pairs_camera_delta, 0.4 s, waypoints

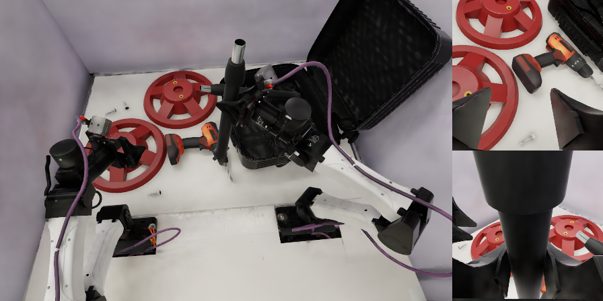R -2 -132 647, -81 -57 15, 56 -66 50, 35. L -286 -18 742, 37 -63 68, 93 21 -31, 74. Camera 870, -2 -49 -87

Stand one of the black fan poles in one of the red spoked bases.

R: position x=-90 y=+22 z=-22 rotation rx=+4.9 ry=-10.1 rz=-16.6 grip=-35 | L: position x=+111 y=+14 z=+36 rotation rx=+11.4 ry=+24.9 rz=+34.3 grip=-2
